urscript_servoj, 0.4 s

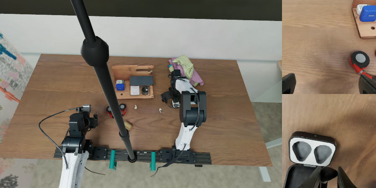R joints 3 109 71 -45 9 -107, 365 -263 53, 13 -15 -98, 94 33 7, 17. L joints 0 10 18 -42 0 0, 194 253 145, 83 1 -56, 1 -100 0, 72. Camera -152 -36 1001, 49 0 -87, 3 -100 1
servoj([0.0587, 1.9024, 1.2377, -0.7841, 0.1516, -1.8738]) # right
rq_move(208) # right
servoj([-0.0019, 0.1710, 0.3073, -0.7371, 0.0048, -0.0008]) # left
rq_move(55) # left

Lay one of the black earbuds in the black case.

servoj([0.0625, 1.9588, 1.2413, -0.7855, 0.1582, -1.8712]) # right
rq_move(218) # right
rq_move(52) # left
